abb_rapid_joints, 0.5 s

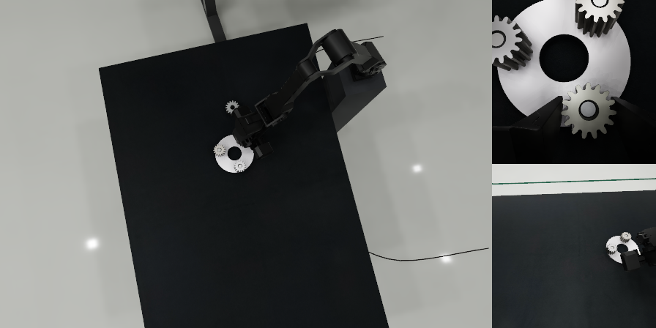R joints 16 130 60 7 0 0, 423 118 30, 44 12 -89, 26 -97 0, 37. Camera 485 378 1185, -4 -15 -99, -97 23 0
MoveAbsJ [15.6,129.8,60.1,7.1,0.2,0.5], vmax, fine, tool0;
g_MoveTo 37.3;

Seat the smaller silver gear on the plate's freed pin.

MoveAbsJ [15.6,130.0,60.0,7.6,0.2,0.5], vmax, fine, tool0;
g_MoveTo 59.5;
